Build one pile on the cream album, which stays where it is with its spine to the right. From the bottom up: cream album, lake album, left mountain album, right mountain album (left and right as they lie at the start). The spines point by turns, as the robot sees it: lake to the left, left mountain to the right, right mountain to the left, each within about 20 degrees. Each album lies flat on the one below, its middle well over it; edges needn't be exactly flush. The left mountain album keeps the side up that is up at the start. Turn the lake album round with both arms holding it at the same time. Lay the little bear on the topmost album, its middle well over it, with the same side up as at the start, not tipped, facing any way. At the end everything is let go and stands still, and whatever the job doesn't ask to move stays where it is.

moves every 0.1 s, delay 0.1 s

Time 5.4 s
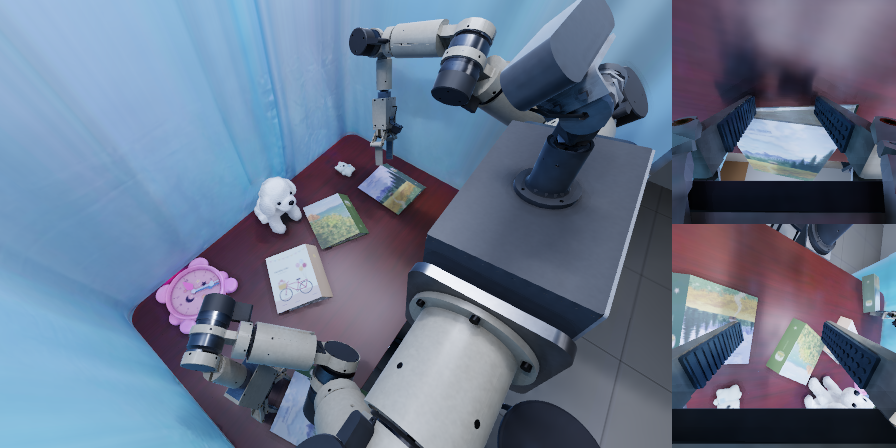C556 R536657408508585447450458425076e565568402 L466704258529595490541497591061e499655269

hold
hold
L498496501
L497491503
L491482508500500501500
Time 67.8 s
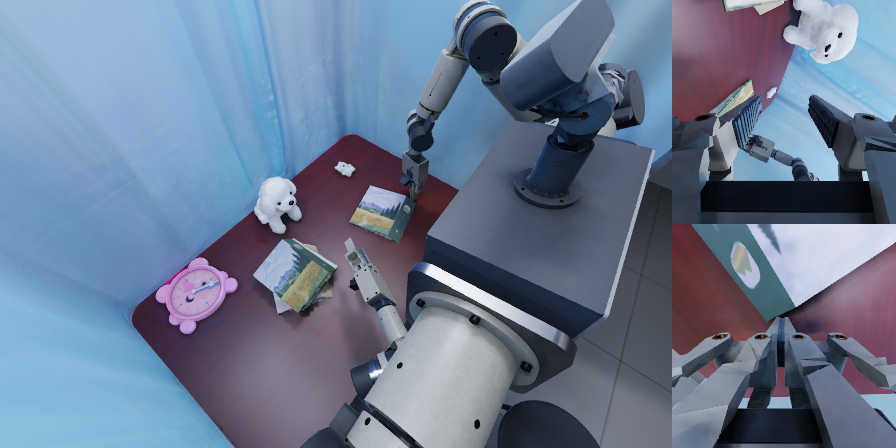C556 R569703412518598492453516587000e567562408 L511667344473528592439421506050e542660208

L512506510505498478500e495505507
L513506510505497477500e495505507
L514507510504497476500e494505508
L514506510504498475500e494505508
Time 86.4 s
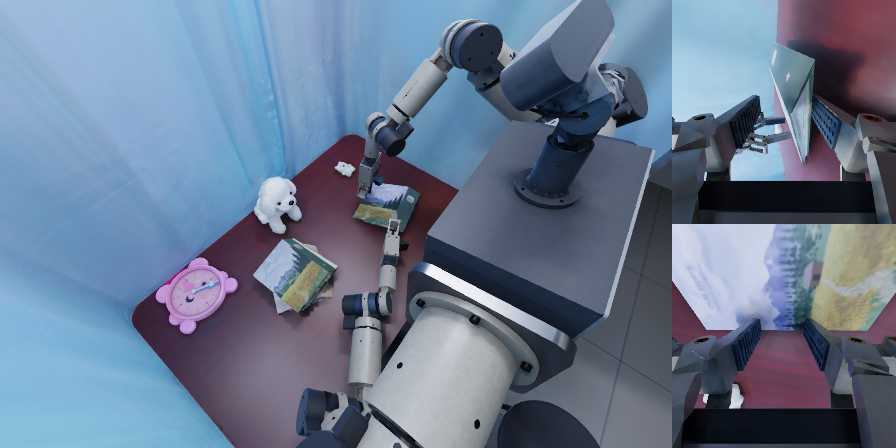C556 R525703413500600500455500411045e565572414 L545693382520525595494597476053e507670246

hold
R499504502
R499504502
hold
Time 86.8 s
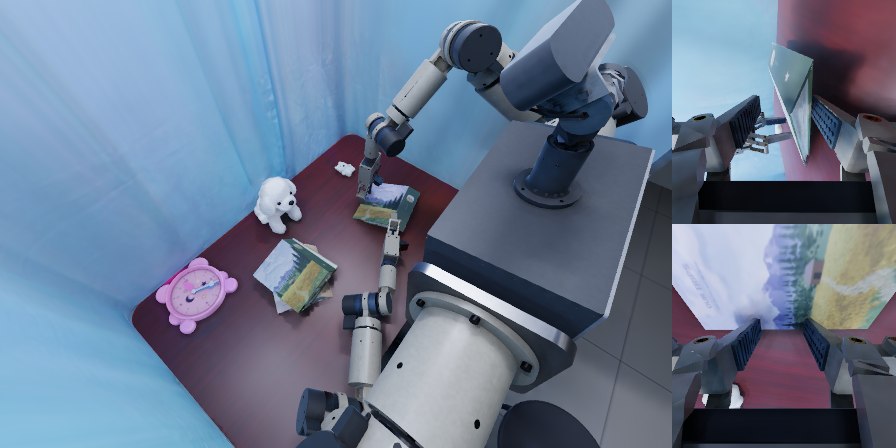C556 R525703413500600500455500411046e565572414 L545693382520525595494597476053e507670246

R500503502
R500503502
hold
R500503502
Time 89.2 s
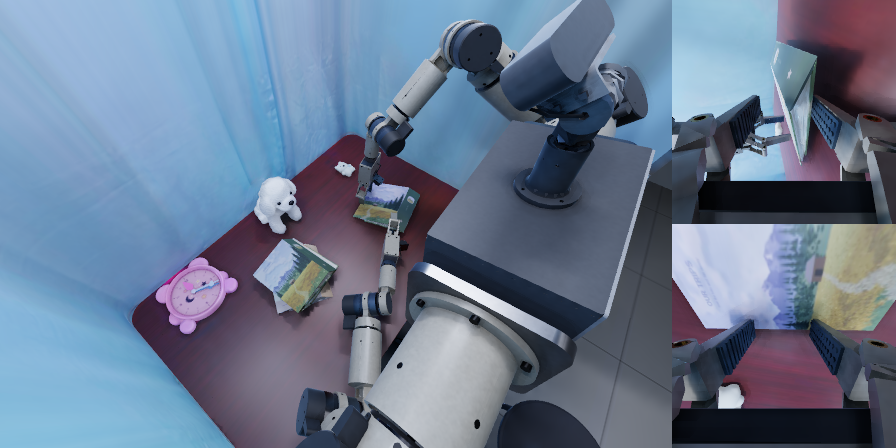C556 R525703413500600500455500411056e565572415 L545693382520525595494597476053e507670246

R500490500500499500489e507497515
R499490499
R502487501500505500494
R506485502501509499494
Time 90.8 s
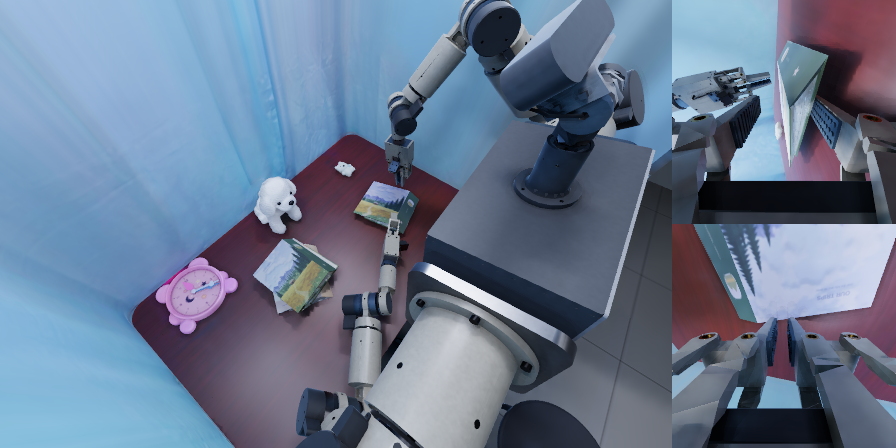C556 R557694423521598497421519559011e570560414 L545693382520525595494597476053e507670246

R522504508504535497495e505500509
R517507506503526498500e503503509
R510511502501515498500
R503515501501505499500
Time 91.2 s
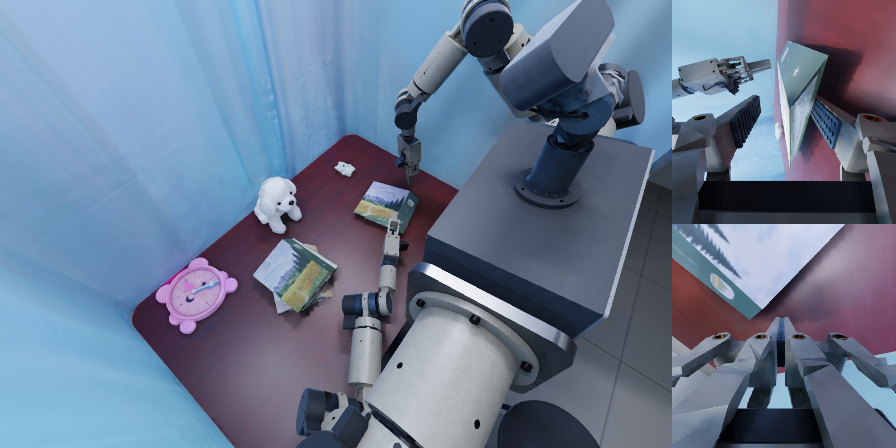C556 R567696426523597490467517593000e571560416 L545693382520525595494597476053e507670246

R501512501
R501507501
R500503500
hold
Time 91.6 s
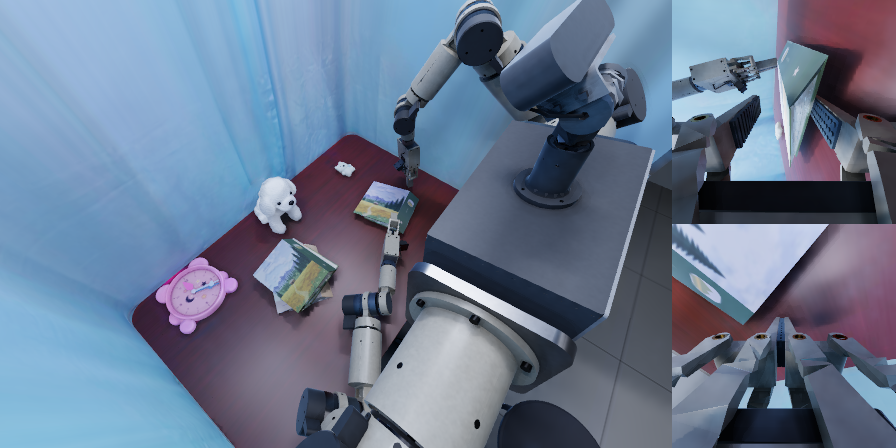C556 R567700426523597490470517594000e570564417 L545693382520525595494597476053e507670246

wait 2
R499501498
R498502496
R496503493
R495503490
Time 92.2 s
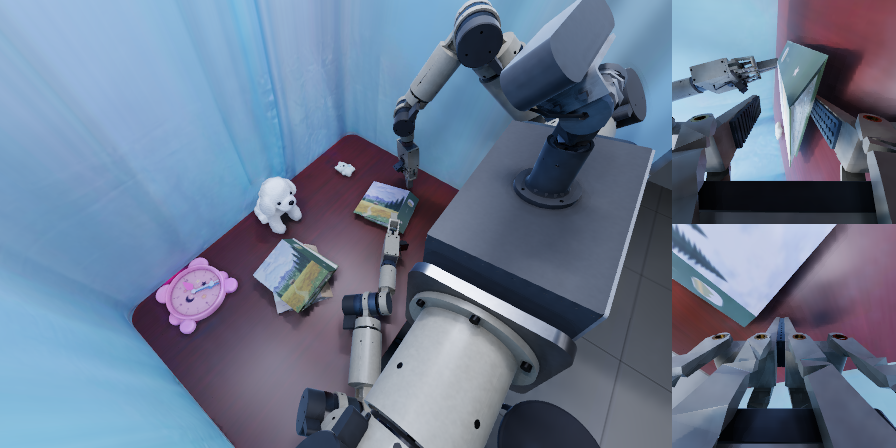C556 R567701425523597490470517594000e569565416 L545693382520525595494597476053e507670246

R495502490
R495501490
R495500491
R495500491
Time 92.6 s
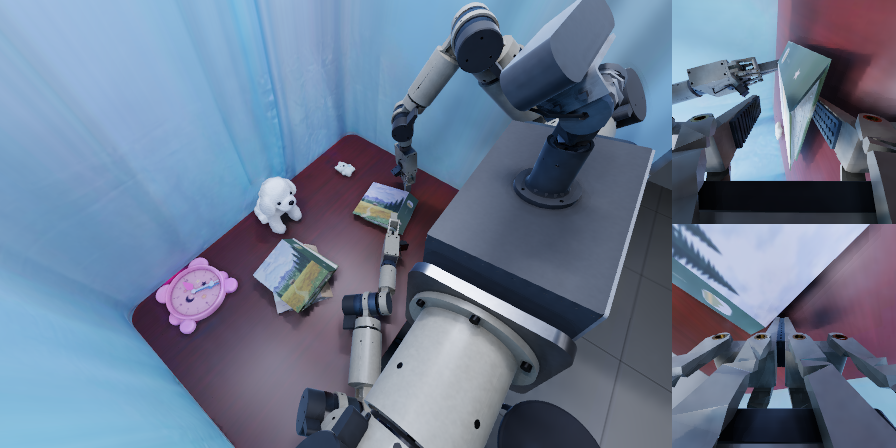C556 R565702420523597490470517594000e568565413 L545693382520525595494597476053e507670246

R496500493
R497500495
R499499498 L500499500501500501487
R501499501 L500499500501500502487
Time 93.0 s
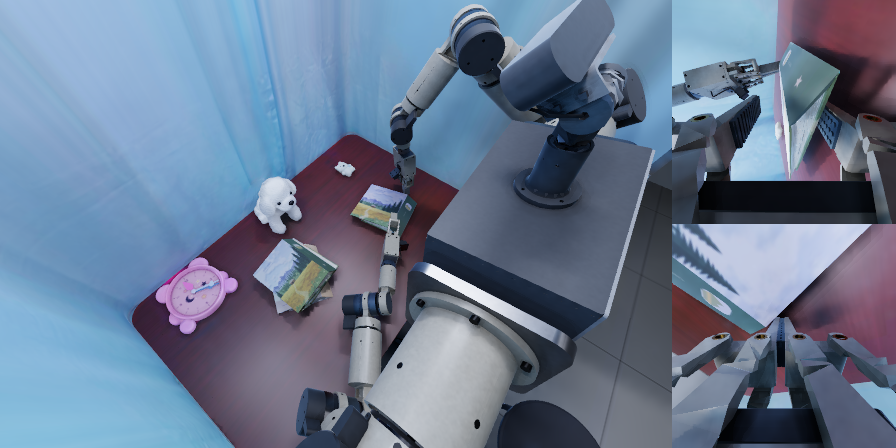C556 R563702418523597490470517594000e567565411 L545693382520525595494597476051e507670246

R502497505499500499506 L500500500500500503481
R502494508499500499506 L500498500500500503488
R501491510499500498510e502499503 L500498500500500503482
R501489513498500496509e502501506 L500498500501500503488
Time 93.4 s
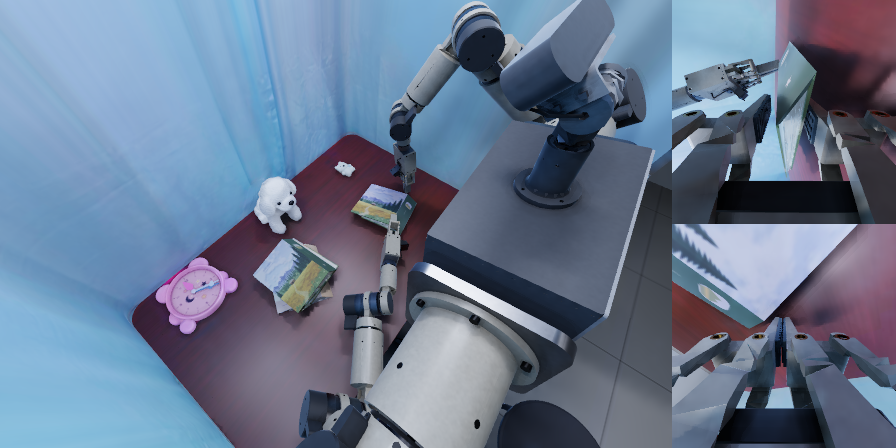C556 R564700420525596489471518594002e568565413 L545693382519525595491597476028e508670245

R501489513498500495513 L500499500501500502485
R500489511498500496509 L500500500500500501488
R500492508499500497509 L500500500500500501478
R500496505 L500500500500500500479
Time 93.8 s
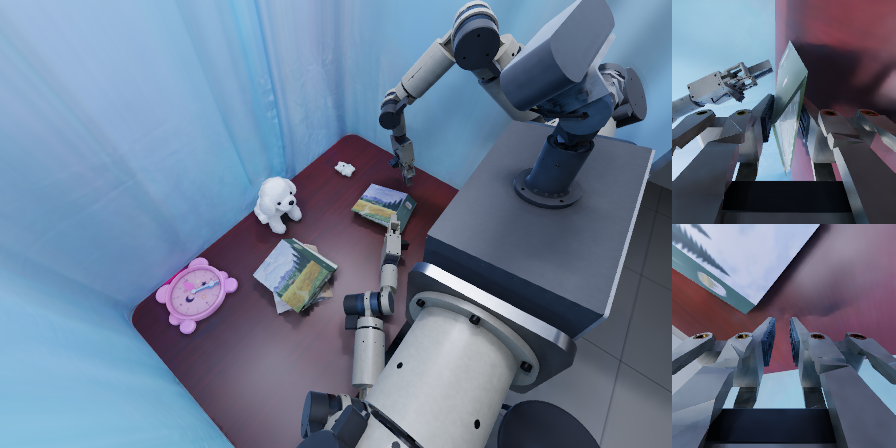C556 R564695425531594486472523593016e569566416 L545692382518525595489597477022e509670245

R500498502 L500500500500501500479
hold
Le504500499
Le504500499
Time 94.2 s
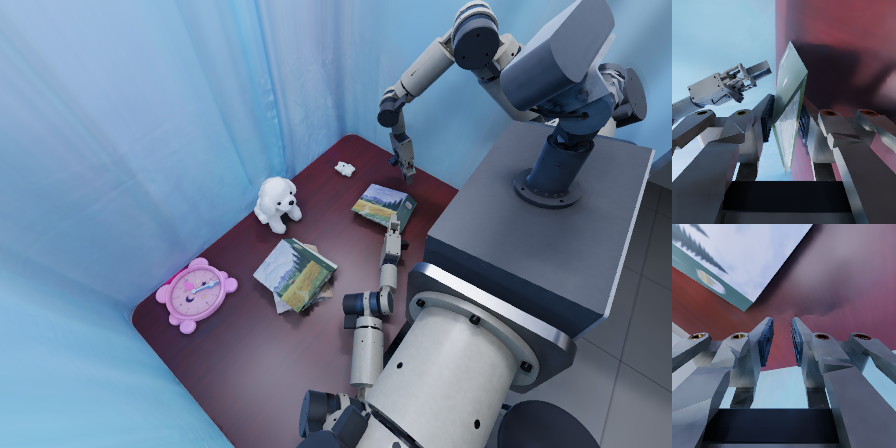C556 R564694426532594486472523593019e569566417 L545692382519525595488597477022e508670245

hold
hold
hold
hold
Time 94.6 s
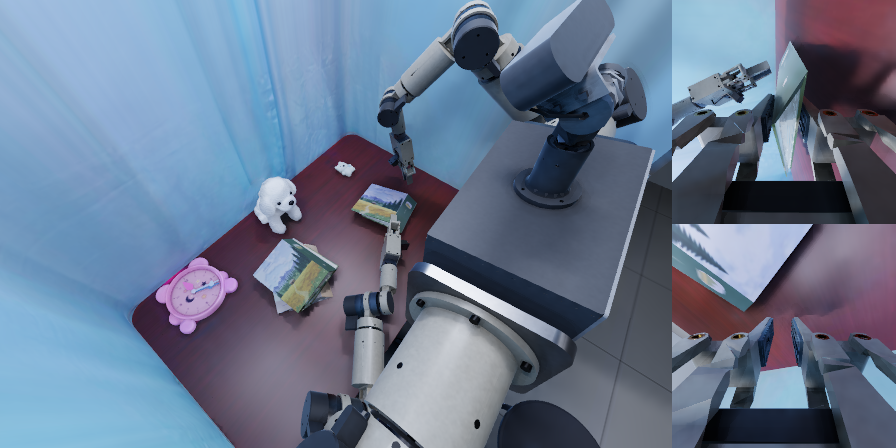C556 R564694426532594486472523593019e569566417 L545692382519525595489597477022e509670245

hold
hold
hold
L500499500
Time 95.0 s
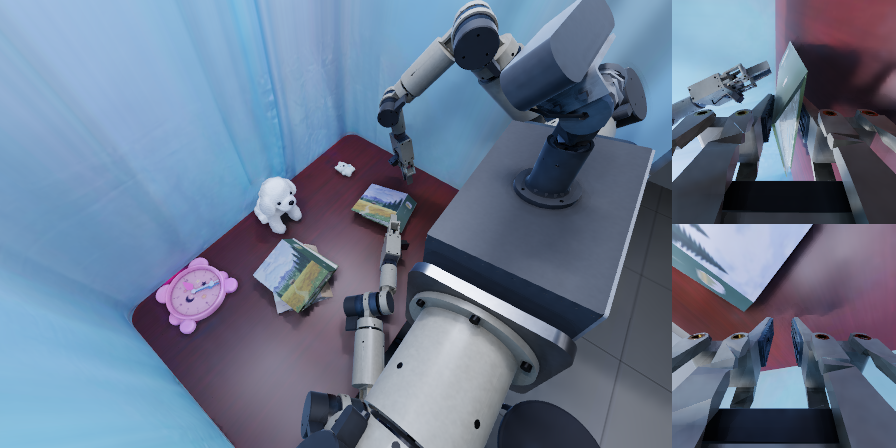C556 R564694426532594486472523593019e569566417 L545692382519525595489597477022e509670245

L500498500
L500495500
L500492500
L500490500
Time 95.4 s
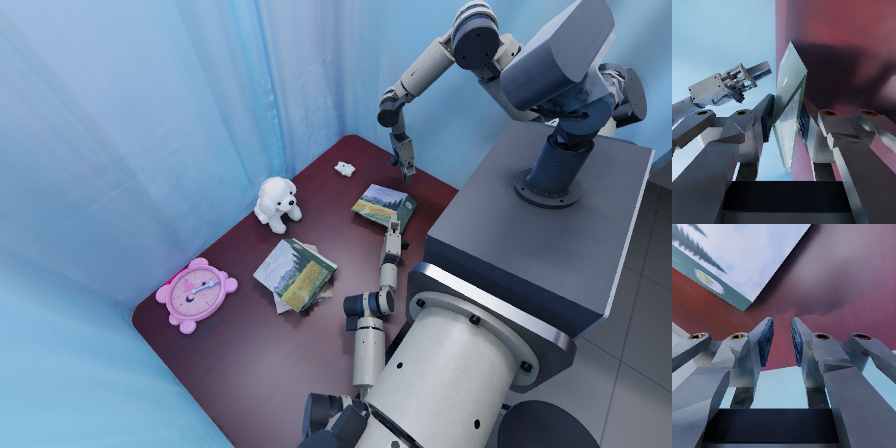C556 R564694426532594486472523593019e569566417 L545691382519526595488596476022e510670245

L500488500
L500489501
L500490501
L500493500
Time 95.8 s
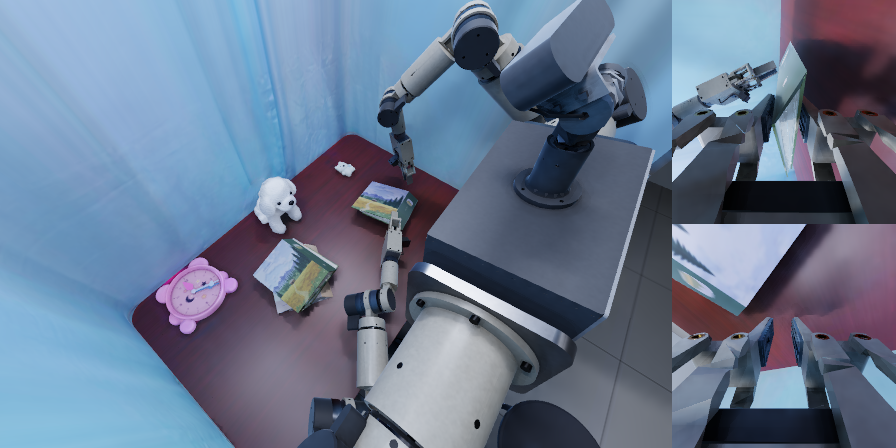C556 R564694426532594486472523593019e569566417 L545687382519526595488596476022e513670244

L500495500
L500497500
L500498500
hold
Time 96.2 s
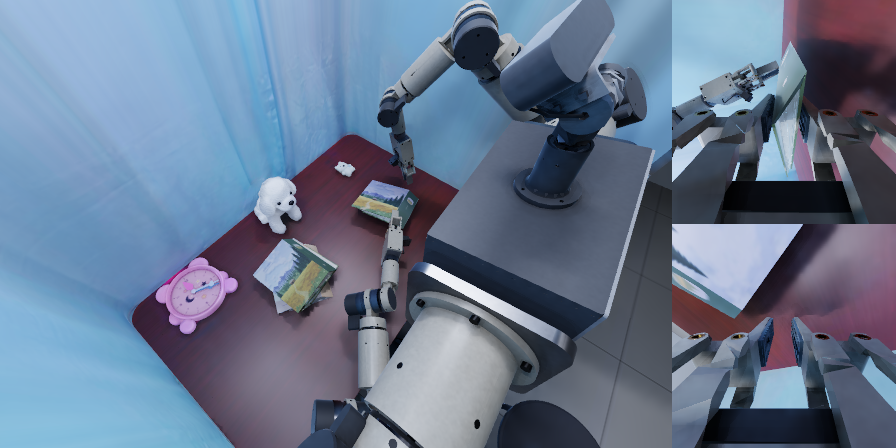C556 R564694426532594486472523593019e569566417 L545686382519525595489597476022e514670243

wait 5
L497499496501498500490
L494498491501497501490
L488495480503495501490
L481490471506493501490
L475485471508491503490
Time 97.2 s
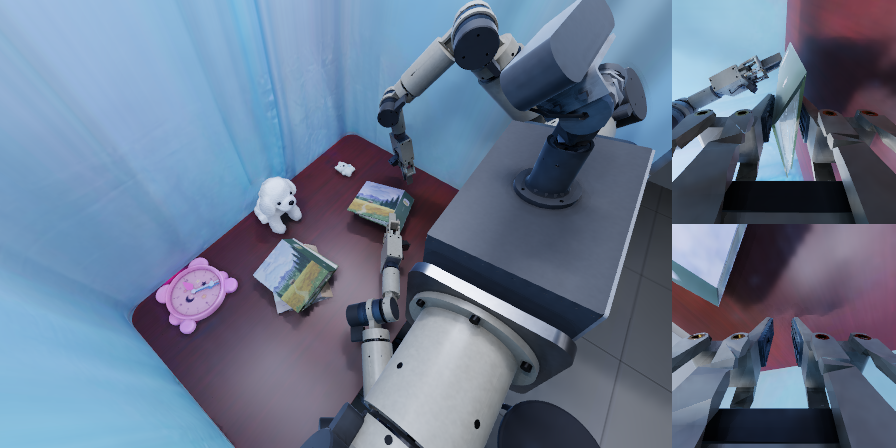C556 R564694426532594486472523593019e569566417 L542684378514522597489597479022e517670237

L470479473511490505490
L471472481516491506490
L471465487519492507490
R500500500499500500512 L477460491521496507490
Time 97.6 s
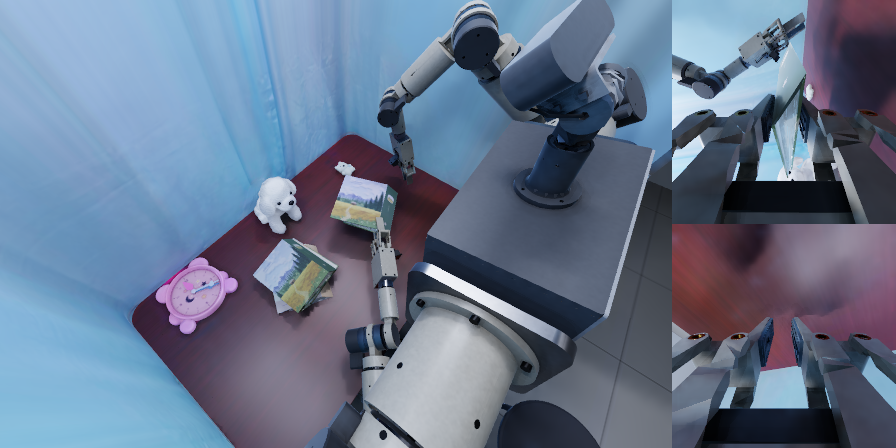C556 R564694426532594486472523593019e569566417 L529673367498503600484599497022e517672224

R500500500499500500512 L482458494523498508490
R500501500500500500520 L489458493524501509490
R500501500500500500513 L494458491525504509490
R500500500500500500520 L497461490523505509490
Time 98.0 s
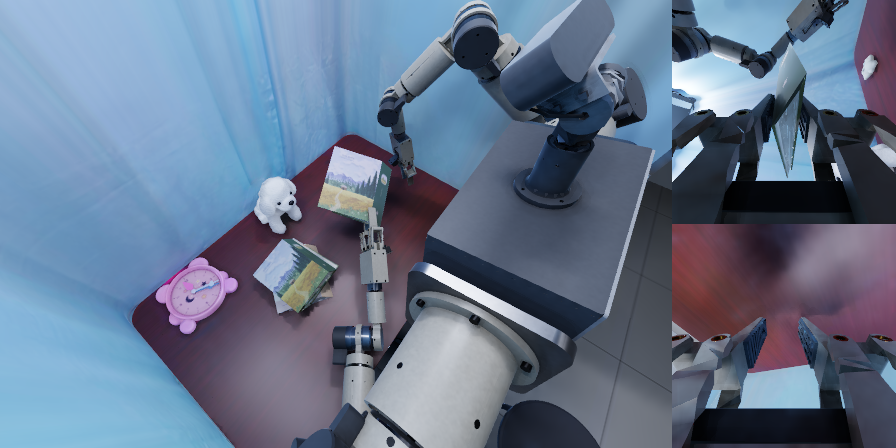C556 R564694426532594486472523593038e569566417 L520651362498462593470589535022e502673227

R500500500500500500513 L500466491520506508490e485497520
R500500500500500500509 L500478494514504505490e497498513
L499487497508502503490
L500494499503501501490
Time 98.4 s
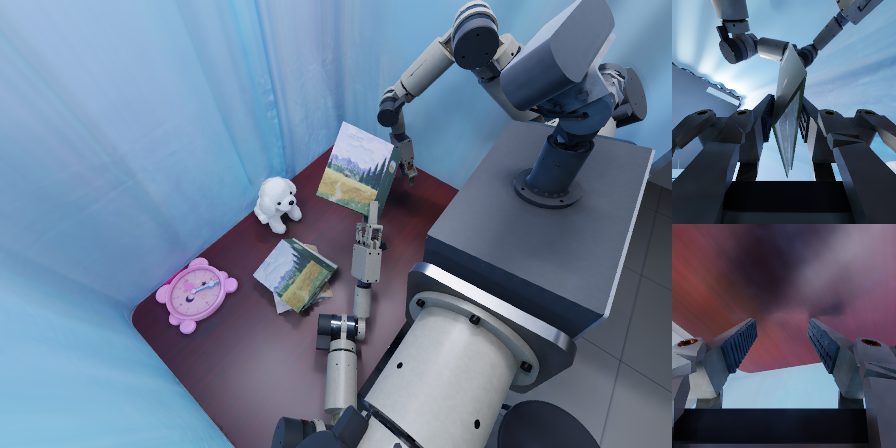C556 R564694426532594486472523593054e569566417 L520639359508440579466573559022e496672235

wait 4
R500499501e500501500
R500497501500503499500e500501500
R500494500499507498500e500501499
R500491500498510498500e500500499
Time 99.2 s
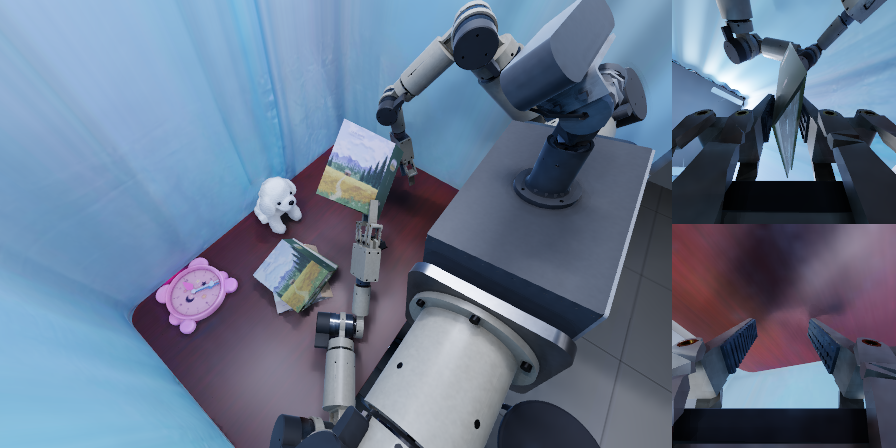C556 R565693426533593484476524594054e569566417 L520638358509439578466572560022e495672236

R499488500498512498500e501499499
R496485498497513499500e501498499
R491482496495515500500e501498498
R486479495494516501500e500499498
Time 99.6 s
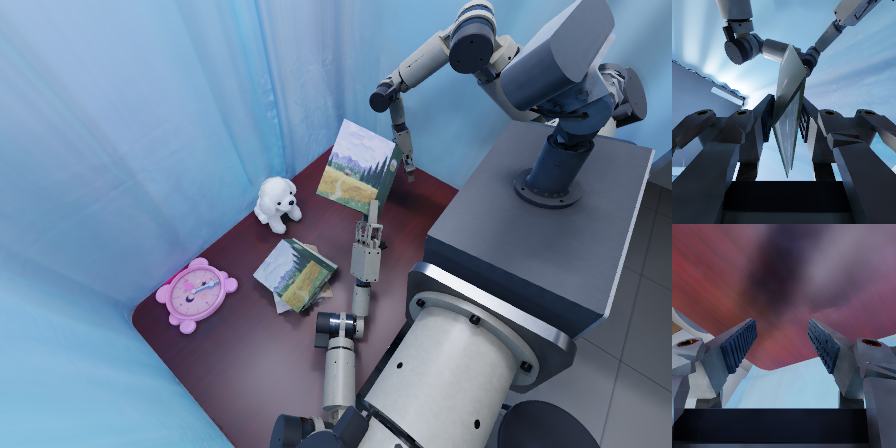C556 R563687425531591473496529596054e570565417 L520638358509439578466572560022e495672236

R480475493493516503500e501498497
R474471493493514504500e501498497
R469468492492513506500e500499497
R464463491490512509500e500499496
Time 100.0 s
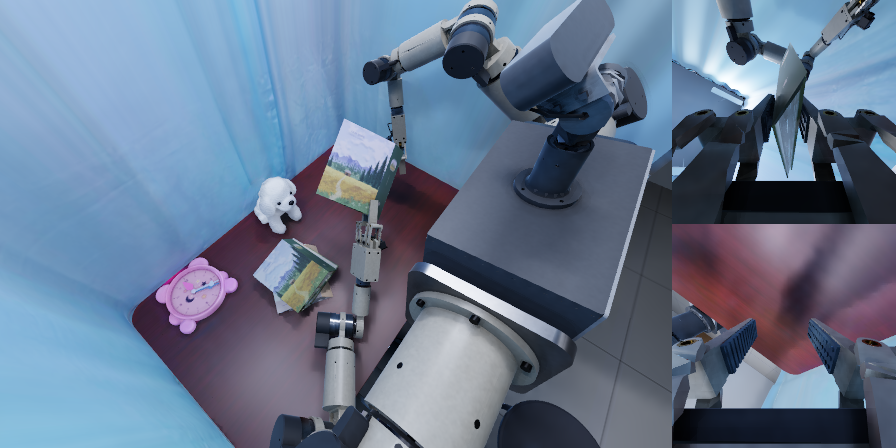C556 R553675421518588457516541590054e570565415 L520638358509439578466572560022e495672236

R462459492490509510500e500499496
R461455491491506512500e500498496
R462451489491503514500e500498495
R465449488491500514500e500499495
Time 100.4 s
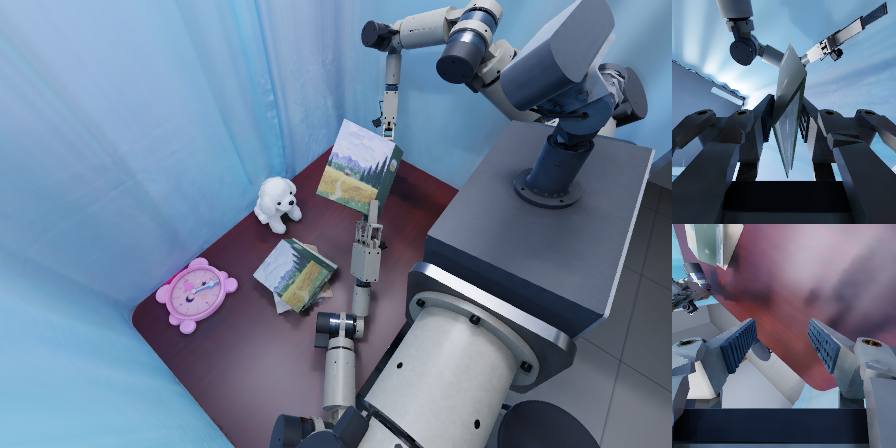C556 R536655416497581442518558580054e570564414 L520638358509439578466572560022e495672236

R471450488492497514500e500500496
R477449485493494514500e499500495
R484452484494492513500e499499495
R489455482495490512500e499499496
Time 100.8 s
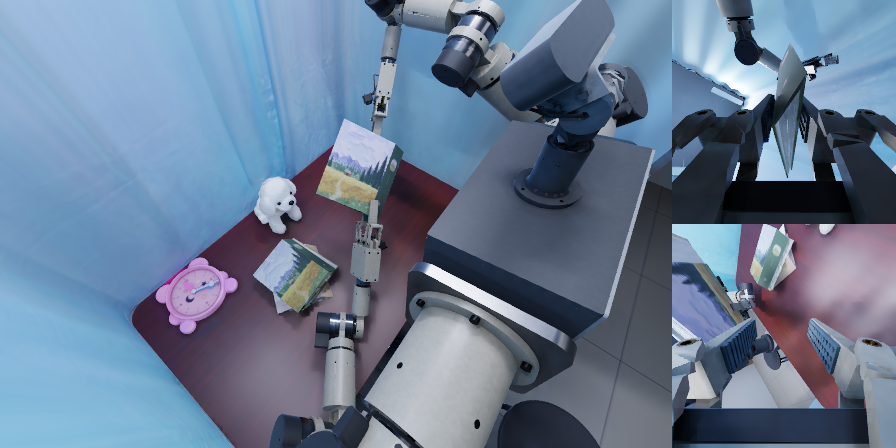C556 R524633409485571431500570572054e570564411 L520638358509439578466572560022e495672236

R494459482496490511500e499500495
R499465483497490509500e499500495
R503472485498489507500e499500497
R504477486498490506500e499500498
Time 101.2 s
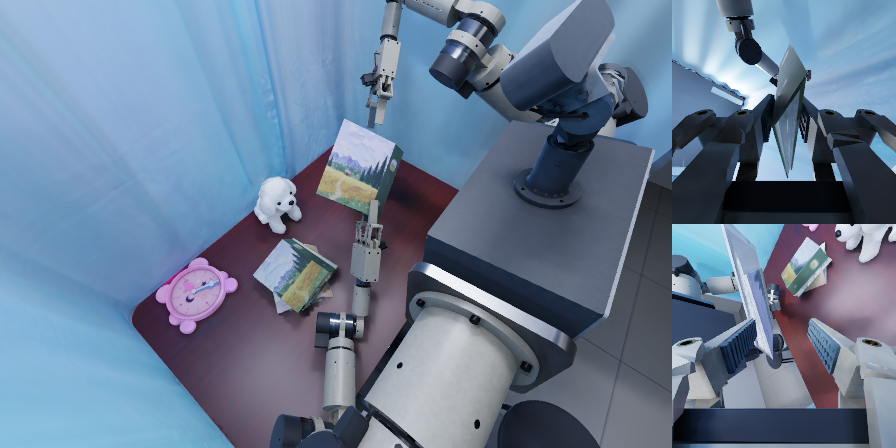C556 R523615401486564424478573565054e569564409 L520638358509439578466572560022e495672236

R505483489499492505500e499500497
R504489493500494504500e499500497
R502494496500497502500e500500499
R501498498e500500500
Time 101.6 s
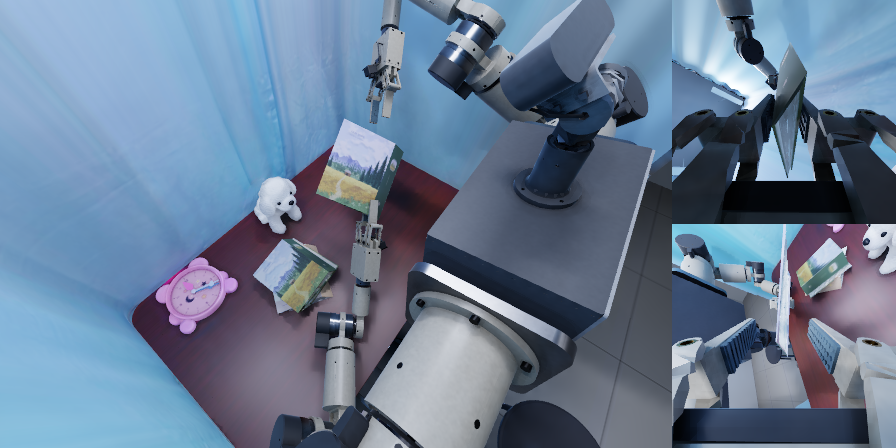C556 R524609397490562422466572561054e569564409 L520638358509439578466572560022e495672236

hold
hold
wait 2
R500503497
R499507493
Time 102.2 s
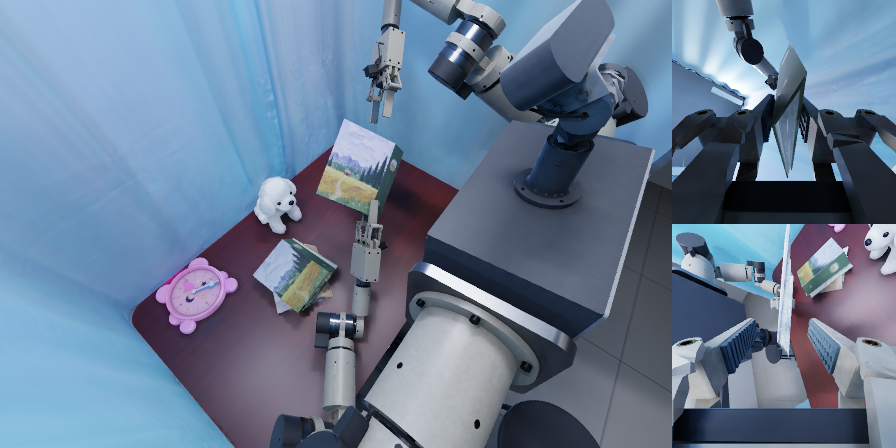C556 R524609396490562422466572561054e569564407 L520638358509439578466572560022e495672236

R498510489500499500493
R498512486500500500493
R498512486500500500489
R498511487500500500493
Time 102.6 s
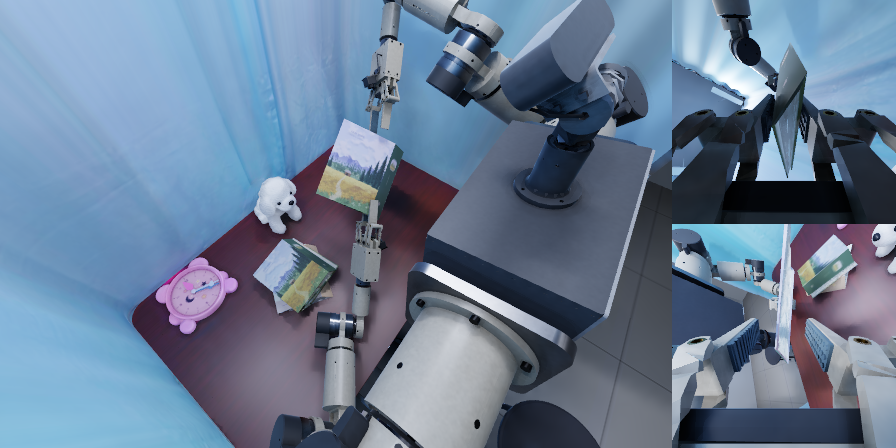C556 R524613391490562422465572561048e567565402 L520638358509439578466572560022e495672236

R499508490500500500494e499496490
R500505493e501494495
R500502495499500500482
R500501499500500500483
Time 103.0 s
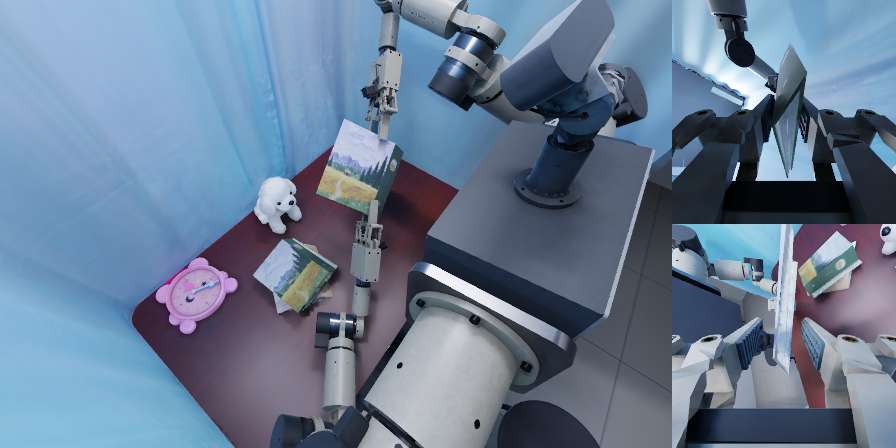C556 R523616387490562422465572561038e566565398 L520638358509439578466572560022e495672236

R500500500500500500489
hold
hold
hold
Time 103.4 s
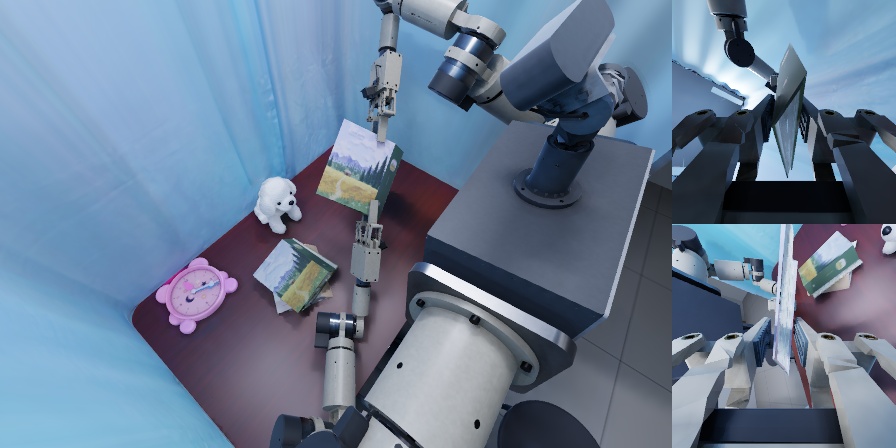C556 R523616387490562422466572561025e566565398 L520638358509439578466572560022e495672236

hold
R500500500500500500485
R500500500500500500485
R500500500500500500490
R500500500500500500491
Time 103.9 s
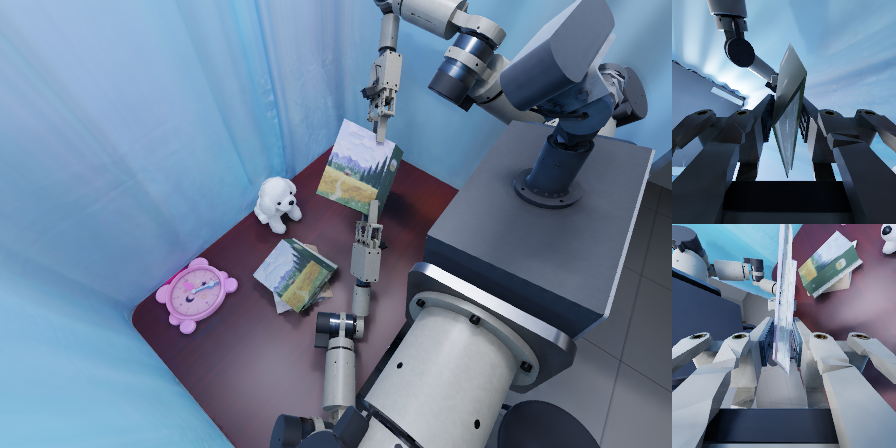C556 R523616387490561422466572561018e566565398 L520638358509439578465572560022e495672236

R500500500500500500491
R500500500500500500491
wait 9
R500500500501495506490 L500500500501496506490
R500500500502490512490 L500500500502491512490
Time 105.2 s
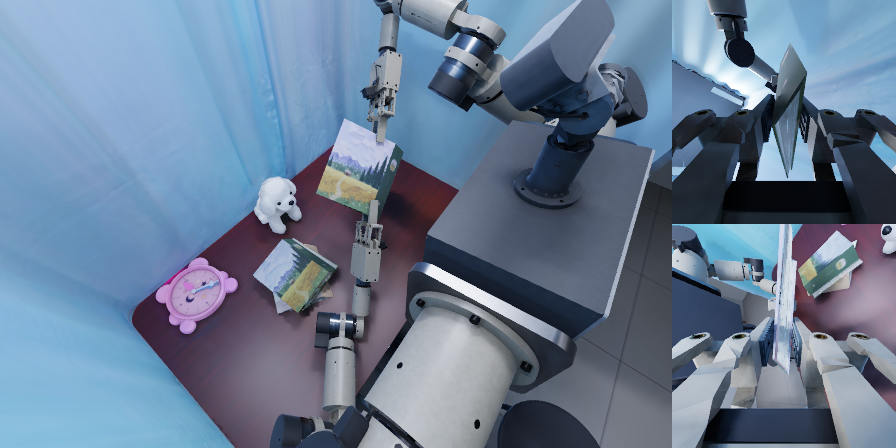C556 R523616387490562422463571560018e566565398 L520638358509439578463571560022e495672235

R500500500502488515490 L500500500502488516490
R500500500502486518490 L500500500502486518490
R500500500502484520490 L499500500502484520490e515501495
R500500500503483522490e502494502 L499500500503483522490e516501495
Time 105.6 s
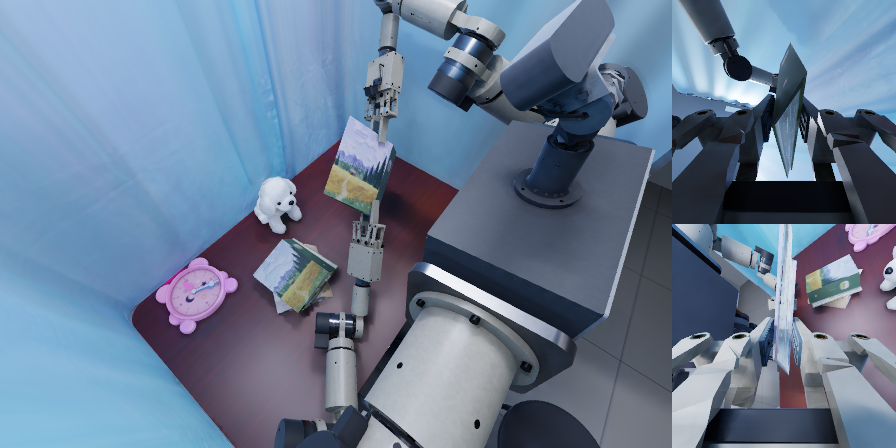C556 R523616387491561422435556552018e566565398 L520638359510439578435556552022e498672235

R500500500503482524490e503493502 L499500500503481524490
R500499499503480526490 L500500500503479525490
R500500500503478527490 L500500499503478527490
R500500500503477528490 L499500500503478528490
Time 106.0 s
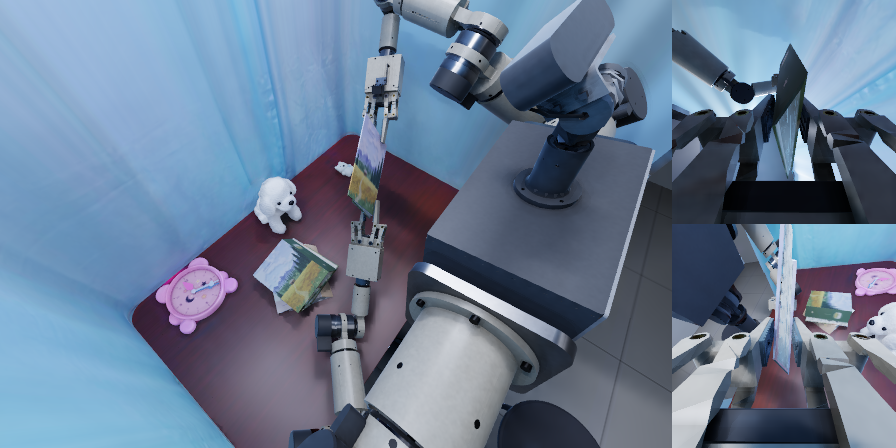C556 R523616387490561422407522529018e567563398 L520638358510439579407522529022e504672233

R500500500504477530490 L499500500504477529490
R500500500504476531490 L499500500504476531490
R500500500504476530490e502495503 L499500500504476531490
R500500501504476531490e503494503 L499500500504476531490
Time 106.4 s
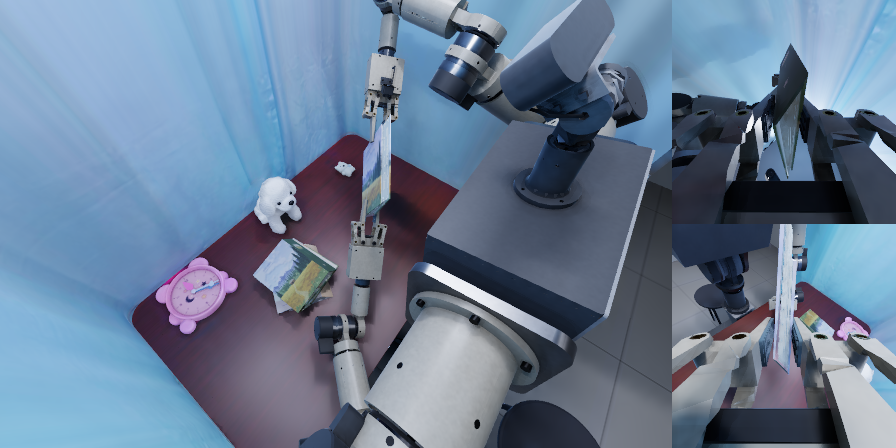C556 R523616387490561422403475492018e566564398 L520638358510439579404475493022e509672233

R500499500503476531490 L499499500504475530490
R501500500503476531490 L499500500504475530490
R501501500504477530490 L499500500503476530490
R500500500504478528490 L499499500503477529490
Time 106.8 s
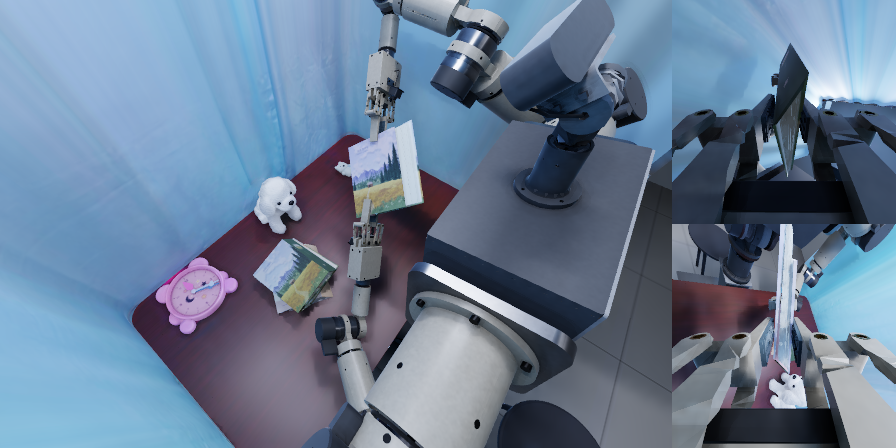C556 R523616387490561421431439462018e567563399 L520638359510439579430439461022e514671233

R500500500503478527490 L499499500504478528490
R500501500503479526490e503495504 L499500500504480526490
R500500500503481524490e503493503 L499499500503481524490
R501498500502482523490 L499498499503482522490
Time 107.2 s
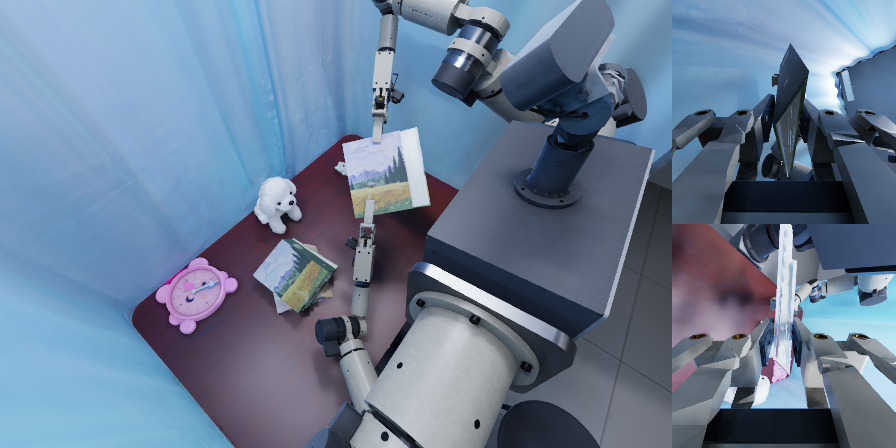C556 R523616387491561421485421441018e567562399 L520638359510439579485421441022e519670234

R501500500502484520490 L500499499503484520490
R500501500503486518490 L500500500502485519490
R500501500502489515490 L499500500502487516490
R500500500501490513490 L500499500502489514490
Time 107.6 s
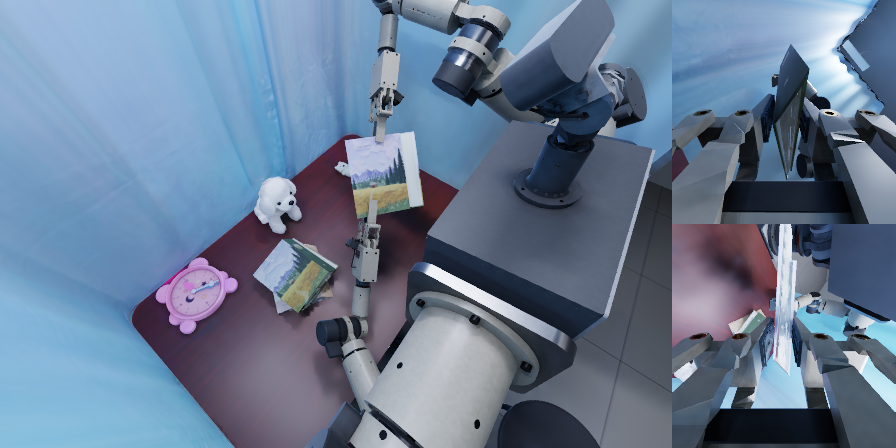C556 R523616387491561421524424439018e567562400 L520638359509439579523424439022e522669234

R500500501501494507514e503495503 L500499500501494507490
Re503494502
hold
R500500500500501500491
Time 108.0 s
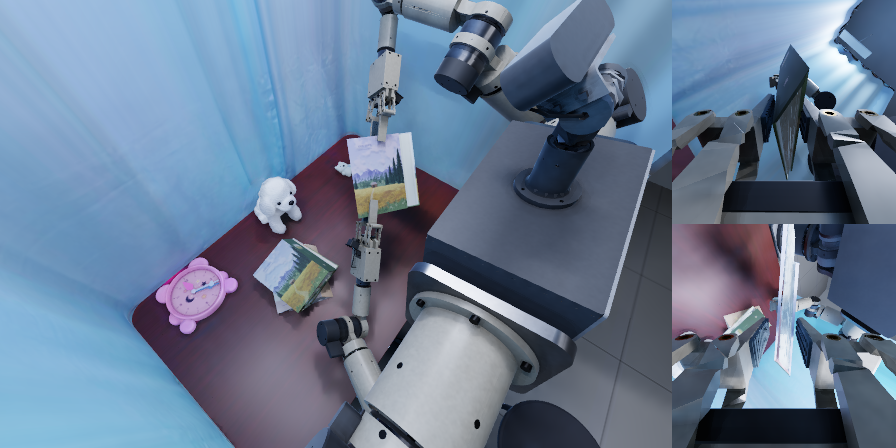C556 R523616387491561421535428440030e568561400 L520638359509439579534427440022e523669234

R500500500500501500489
R500500500500500500492
hold
hold
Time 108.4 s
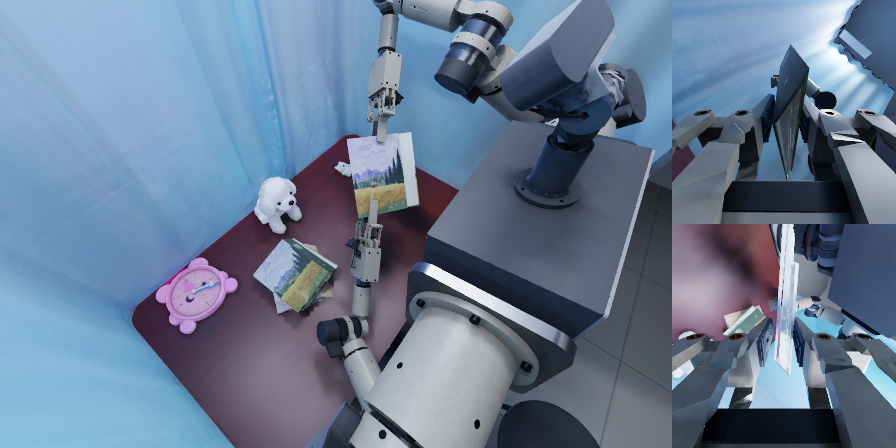C556 R523616387491561421535428440021e568560400 L520638359509439579534428440022e523669234

hold
R500500500500500500519
R500500500500500500519
R500500500500500500513
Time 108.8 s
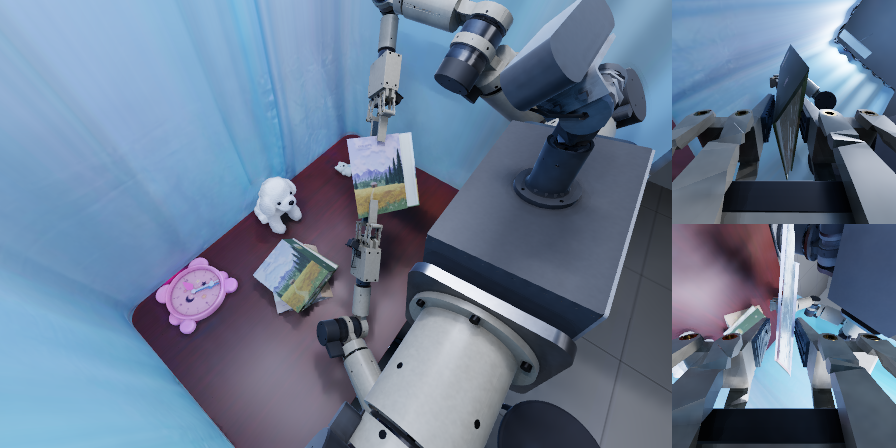C556 R523616387491561421535428440032e568560400 L520638359509439579534428440022e523669234

hold
hold
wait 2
R501496505500500500508
R501492510500500500508
